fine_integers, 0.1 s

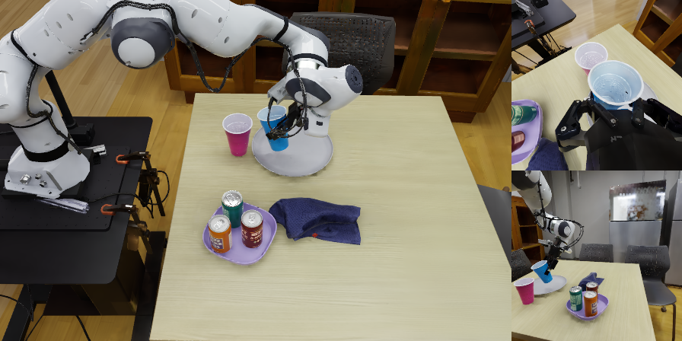R 599 153 123, -50 34 -79, 58 82 -1, 71. Camera 542 -783 1003, 0 66 -75, 100 0 0
59912,15314,12265,-7650,-23840,-2408,7126

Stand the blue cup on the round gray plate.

60058,17637,10998,-9777,-20856,-4626,7112
